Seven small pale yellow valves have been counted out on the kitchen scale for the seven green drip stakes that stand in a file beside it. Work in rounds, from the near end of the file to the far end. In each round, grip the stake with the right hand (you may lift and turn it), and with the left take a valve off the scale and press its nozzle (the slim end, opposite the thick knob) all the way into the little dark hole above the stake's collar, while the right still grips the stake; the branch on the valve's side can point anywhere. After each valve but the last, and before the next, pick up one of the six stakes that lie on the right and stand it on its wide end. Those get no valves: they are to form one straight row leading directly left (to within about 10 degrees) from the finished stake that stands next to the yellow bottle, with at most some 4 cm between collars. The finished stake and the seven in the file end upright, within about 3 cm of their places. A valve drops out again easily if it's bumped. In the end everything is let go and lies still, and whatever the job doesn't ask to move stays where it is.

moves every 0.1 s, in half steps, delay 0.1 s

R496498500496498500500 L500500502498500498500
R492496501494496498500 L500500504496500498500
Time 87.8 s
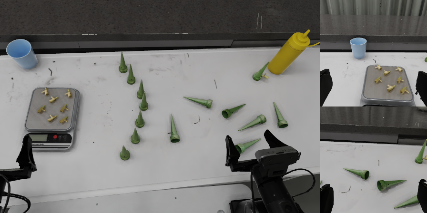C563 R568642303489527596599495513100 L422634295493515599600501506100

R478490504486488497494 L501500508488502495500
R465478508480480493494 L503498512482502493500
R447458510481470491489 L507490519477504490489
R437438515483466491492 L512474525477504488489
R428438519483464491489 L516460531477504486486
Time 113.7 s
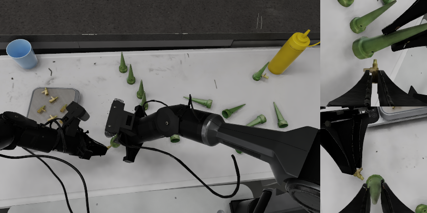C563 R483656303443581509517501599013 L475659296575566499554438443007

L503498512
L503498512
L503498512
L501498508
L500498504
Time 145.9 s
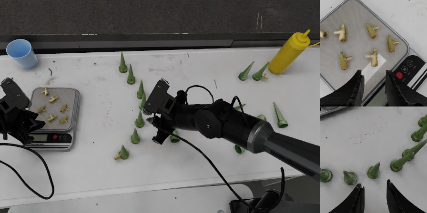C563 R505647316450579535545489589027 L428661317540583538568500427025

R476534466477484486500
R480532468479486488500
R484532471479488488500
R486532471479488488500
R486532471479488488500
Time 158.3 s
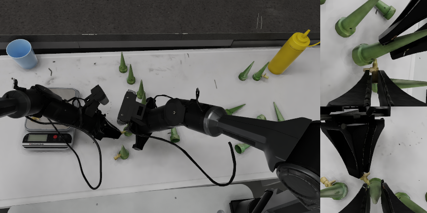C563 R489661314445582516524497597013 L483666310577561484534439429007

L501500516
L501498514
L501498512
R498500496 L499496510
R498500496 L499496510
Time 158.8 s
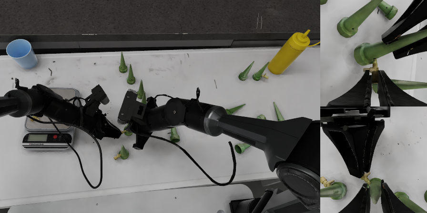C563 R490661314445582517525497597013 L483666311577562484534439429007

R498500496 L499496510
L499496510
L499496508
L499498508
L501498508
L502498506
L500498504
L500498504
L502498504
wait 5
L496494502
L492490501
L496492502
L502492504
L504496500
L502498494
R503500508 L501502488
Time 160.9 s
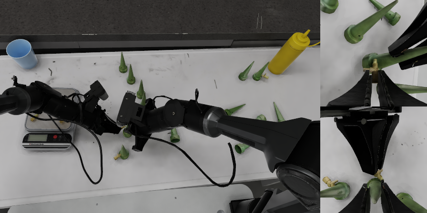C563 R489661312445582515523497597013 L483665314578562487536440429007

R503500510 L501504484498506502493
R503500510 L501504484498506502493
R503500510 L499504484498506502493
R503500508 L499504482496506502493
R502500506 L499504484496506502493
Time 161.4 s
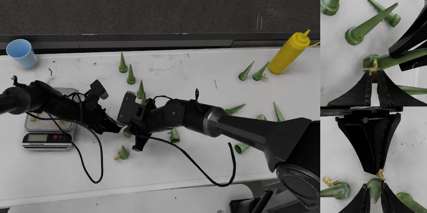C563 R489661313445582515524498597013 L483665314578562488536440428007

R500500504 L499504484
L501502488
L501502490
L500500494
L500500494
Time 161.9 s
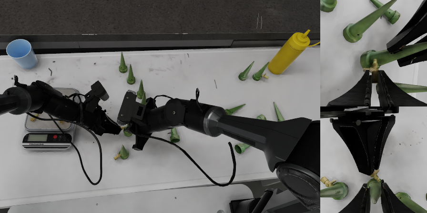C563 R489661313445582516524497597013 L483665313577562486535440428007

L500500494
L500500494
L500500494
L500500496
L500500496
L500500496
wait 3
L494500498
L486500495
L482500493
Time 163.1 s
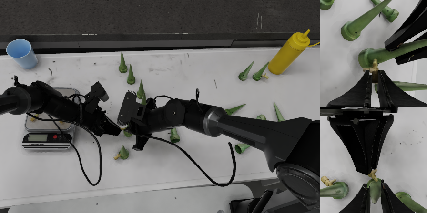C563 R489662313446582516524497597013 L483665312577562485535439429007

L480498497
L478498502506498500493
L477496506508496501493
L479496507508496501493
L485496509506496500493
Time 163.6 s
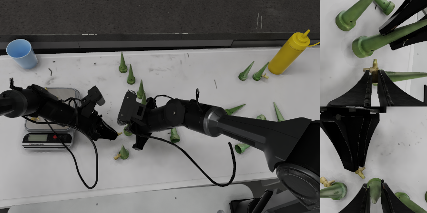C563 R489661314445582517524496597013 L480666309578561482533437429007

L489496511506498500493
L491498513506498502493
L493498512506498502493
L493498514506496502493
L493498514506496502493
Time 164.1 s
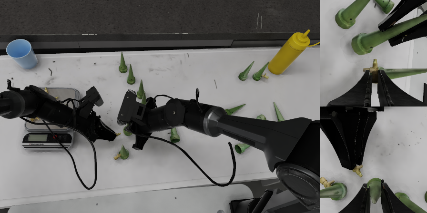C563 R489661314445582517524496597013 L480666308578561482533437429007

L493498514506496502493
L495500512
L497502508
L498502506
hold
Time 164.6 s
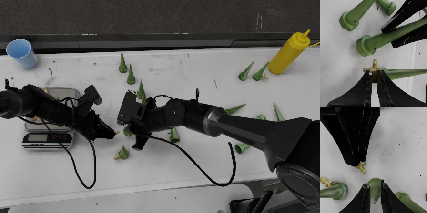C563 R489661313445582516524497597013 L479665310577562485534439428007

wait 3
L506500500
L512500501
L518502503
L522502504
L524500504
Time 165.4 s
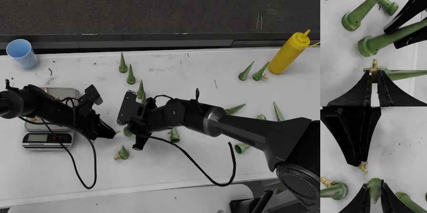C563 R489661313445582516524497597013 L479666310577562486535440428007

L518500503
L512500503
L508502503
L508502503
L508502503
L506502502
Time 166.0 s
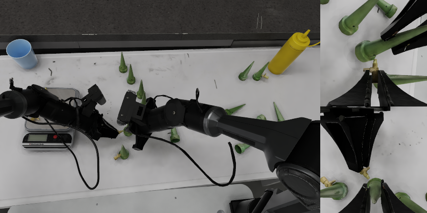C563 R489661313445582516524497597013 L481665310577562486535441427007

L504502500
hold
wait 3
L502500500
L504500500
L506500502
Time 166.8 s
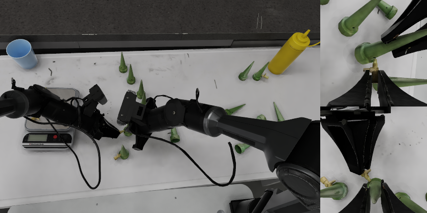C563 R489661313445582516524497597013 L482666310577562486535440428007

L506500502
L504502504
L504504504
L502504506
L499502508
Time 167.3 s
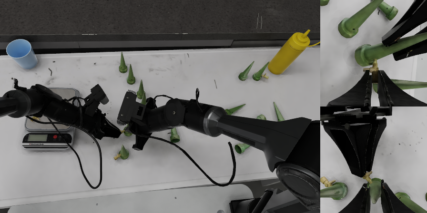C563 R489661314445582516524497597013 L483666311577562485535440428007

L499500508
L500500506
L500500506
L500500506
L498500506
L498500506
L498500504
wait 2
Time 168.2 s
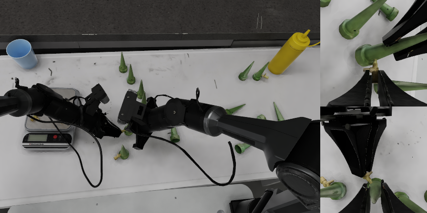C563 R490662314446582517525497597013 L483666311577562485535439428007

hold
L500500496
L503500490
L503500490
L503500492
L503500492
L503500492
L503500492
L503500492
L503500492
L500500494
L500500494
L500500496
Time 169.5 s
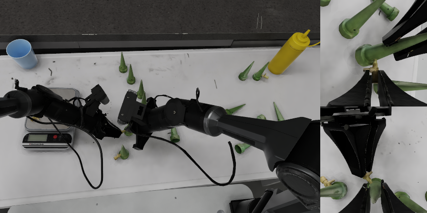C563 R490662314446582516524497597013 L483666311577562486536440428007

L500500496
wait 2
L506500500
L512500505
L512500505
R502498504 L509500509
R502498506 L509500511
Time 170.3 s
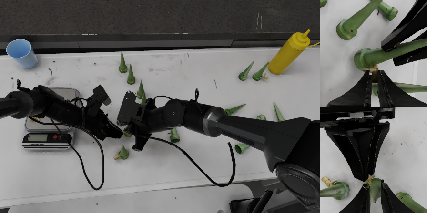C563 R489662313446582516524497597013 L484666311577562486535440428007

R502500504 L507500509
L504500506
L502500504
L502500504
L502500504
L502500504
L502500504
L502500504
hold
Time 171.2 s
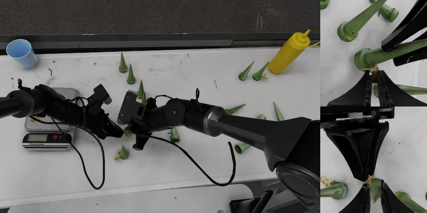C563 R490662314446582516525497597013 L485667311577562486535441428007

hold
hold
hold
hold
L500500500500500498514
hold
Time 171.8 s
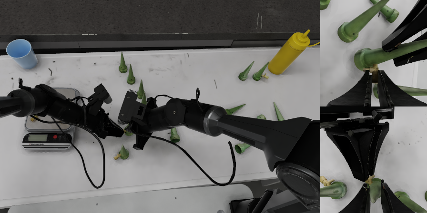C563 R490662314446582516524497597013 L485667312577562486535440428008

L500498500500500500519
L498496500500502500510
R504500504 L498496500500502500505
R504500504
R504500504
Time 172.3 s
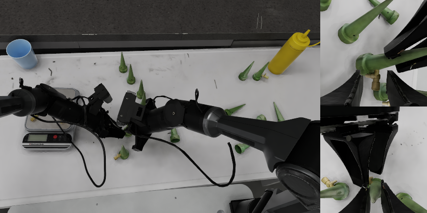C563 R489662313445582516524497597013 L485667312578561486535439429028

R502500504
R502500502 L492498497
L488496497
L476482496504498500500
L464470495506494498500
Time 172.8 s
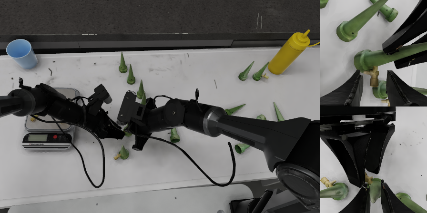C563 R489661313445582516524497597013 L485666311577562485534439428028

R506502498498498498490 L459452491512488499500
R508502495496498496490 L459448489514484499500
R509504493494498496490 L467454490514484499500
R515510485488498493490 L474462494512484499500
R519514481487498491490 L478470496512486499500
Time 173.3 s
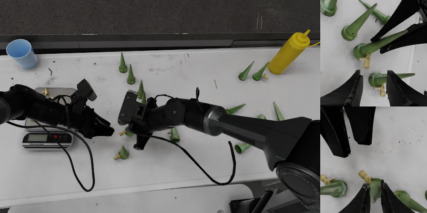C563 R490662313447583515524497597013 L477657310579562496539445426028

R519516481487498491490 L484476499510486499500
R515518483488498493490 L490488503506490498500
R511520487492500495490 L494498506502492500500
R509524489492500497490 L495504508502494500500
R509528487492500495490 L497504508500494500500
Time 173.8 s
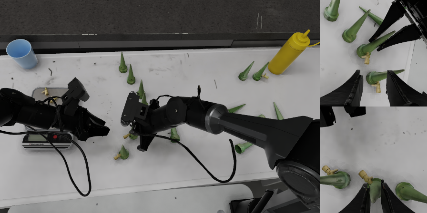C563 R493663312449585511523501597013 L475652309579561502542448425028

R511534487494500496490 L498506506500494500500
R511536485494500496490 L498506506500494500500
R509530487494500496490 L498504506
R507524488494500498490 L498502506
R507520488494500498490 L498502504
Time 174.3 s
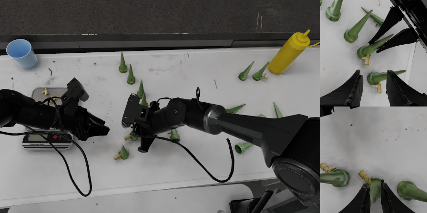C563 R493666312450586511523501597013 L475652310579561503543448426028

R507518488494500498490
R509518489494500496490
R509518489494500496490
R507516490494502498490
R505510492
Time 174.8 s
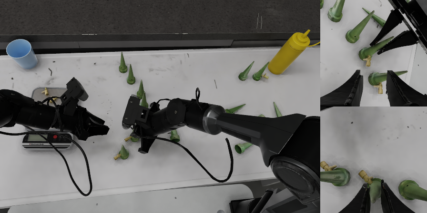C563 R494667311450586509522502597013 L475653310579561504544449426028

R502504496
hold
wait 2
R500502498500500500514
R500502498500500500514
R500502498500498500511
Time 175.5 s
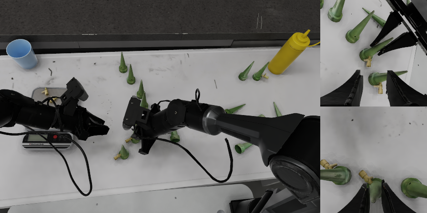C563 R494668310450586509523504597019 L475653310579561504544449426028

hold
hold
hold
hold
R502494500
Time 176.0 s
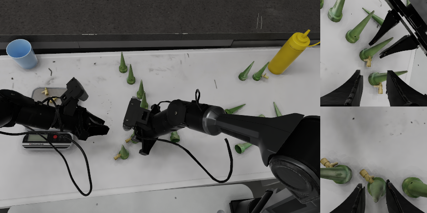C563 R494668310450586508523504597025 L475653310579561504544449426028

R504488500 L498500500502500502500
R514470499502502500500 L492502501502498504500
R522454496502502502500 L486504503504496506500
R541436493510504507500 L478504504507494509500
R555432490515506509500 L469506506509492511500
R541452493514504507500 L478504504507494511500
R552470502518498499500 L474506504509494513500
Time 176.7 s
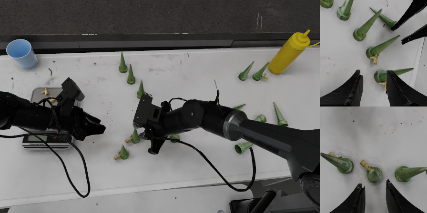C563 R501659309448584514526500597025 L472653311576564509549452427028

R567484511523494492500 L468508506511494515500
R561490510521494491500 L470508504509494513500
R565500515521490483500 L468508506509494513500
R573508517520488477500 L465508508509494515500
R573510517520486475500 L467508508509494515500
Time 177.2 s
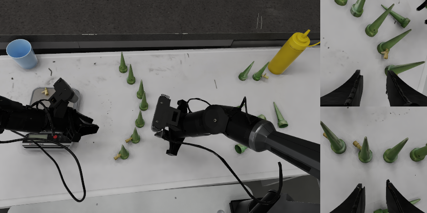C563 R512656310451584521522489597025 L466654312572568516555459427028

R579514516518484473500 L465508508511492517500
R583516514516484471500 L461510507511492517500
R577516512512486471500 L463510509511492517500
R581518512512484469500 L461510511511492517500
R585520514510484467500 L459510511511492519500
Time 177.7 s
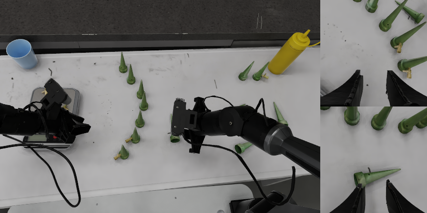C563 R528658313463589527510476596025 L461655313565572523561468428028

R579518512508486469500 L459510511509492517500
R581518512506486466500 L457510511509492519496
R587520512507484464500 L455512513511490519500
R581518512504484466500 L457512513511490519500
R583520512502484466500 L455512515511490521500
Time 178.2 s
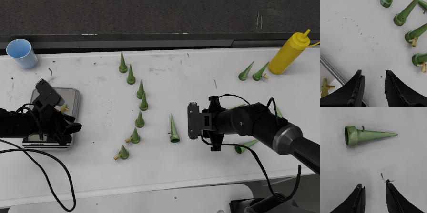C563 R544661316479594529497470595025 L454657314557576530567477430025

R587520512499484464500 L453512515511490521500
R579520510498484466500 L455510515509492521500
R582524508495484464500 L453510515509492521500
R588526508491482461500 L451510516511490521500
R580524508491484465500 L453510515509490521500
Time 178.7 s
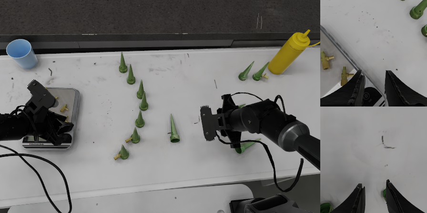C563 R559663318496596529483471594025 L448658315549579536572486432025

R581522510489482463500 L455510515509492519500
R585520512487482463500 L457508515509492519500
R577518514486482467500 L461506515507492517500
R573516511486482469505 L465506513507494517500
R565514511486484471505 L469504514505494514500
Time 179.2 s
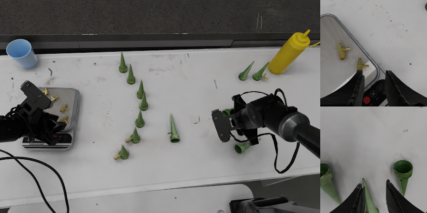C563 R574666320513596523470482594026 L442659316542581540575493434025

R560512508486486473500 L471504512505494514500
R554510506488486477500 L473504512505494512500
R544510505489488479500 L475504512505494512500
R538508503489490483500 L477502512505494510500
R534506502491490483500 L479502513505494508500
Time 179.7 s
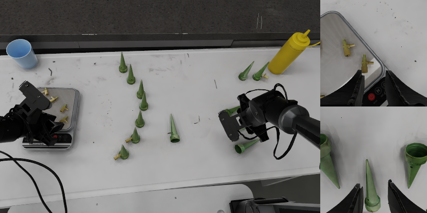C563 R582668322522596520462490592030 L441660316540582541575496434025

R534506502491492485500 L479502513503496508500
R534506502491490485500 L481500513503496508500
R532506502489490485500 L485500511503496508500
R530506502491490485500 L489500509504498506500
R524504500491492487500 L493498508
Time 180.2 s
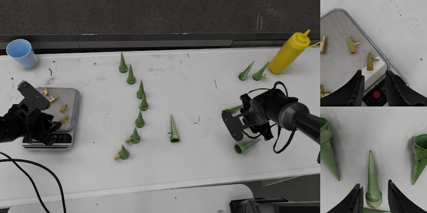C563 R586669322526595518460494591030 L439660317537583542576499435025

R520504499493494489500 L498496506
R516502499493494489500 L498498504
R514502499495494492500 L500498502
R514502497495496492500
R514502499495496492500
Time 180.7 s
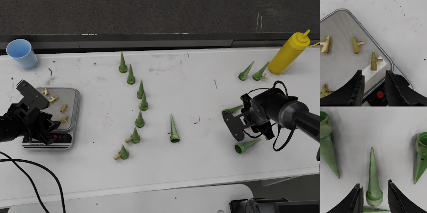C563 R587669323527595517458495591030 L438660317536583543577500436025

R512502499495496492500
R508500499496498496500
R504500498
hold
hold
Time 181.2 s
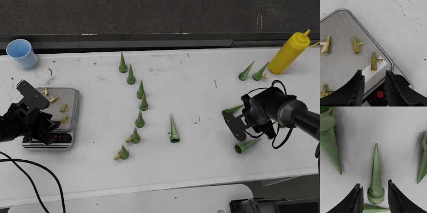C563 R589669322530594516456499590030 L438660317535583543577501436025

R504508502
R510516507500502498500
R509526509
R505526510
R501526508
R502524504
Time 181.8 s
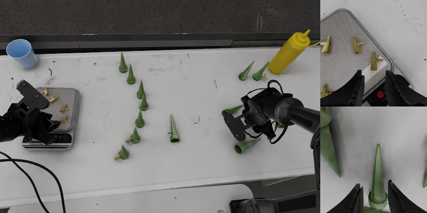C563 R591673323532594515457500590030 L438660317535583543577501436025

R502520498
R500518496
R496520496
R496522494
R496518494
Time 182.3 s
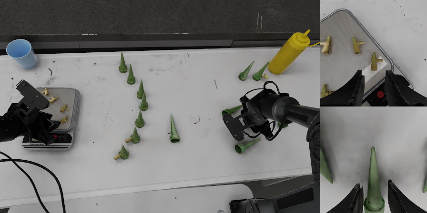C563 R591676325532594515457499590030 L438660317535583543577501436025

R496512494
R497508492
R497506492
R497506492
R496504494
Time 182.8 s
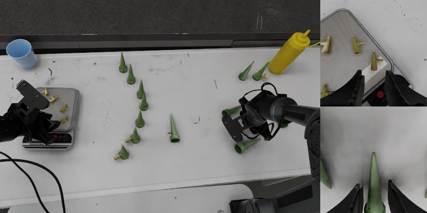C563 R591678324531594516457499590030 L438660317535583543577501436025

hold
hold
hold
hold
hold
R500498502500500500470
